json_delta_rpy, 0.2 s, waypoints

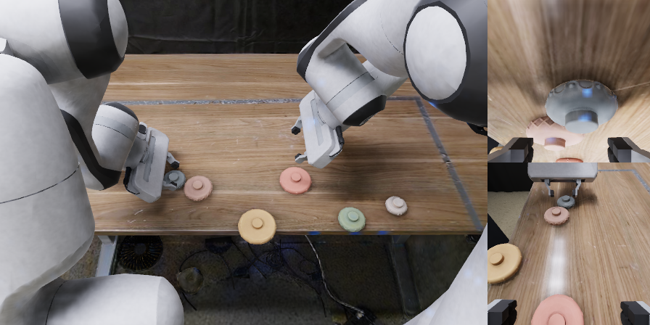R 464 -89 139, 0 57 -82, 100 -1 0, 78. L 443 228 44, -1 -71 -70, 100 1 -2, 58. Camera -98 54 781, 62 -1 -79, -2 -100 0

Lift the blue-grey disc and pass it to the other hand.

{"left": {"position": {"x": 8.2, "y": 0.9, "z": -12.3}, "rotation": {"roll": 0.1, "pitch": -1.2, "yaw": -0.6}}}
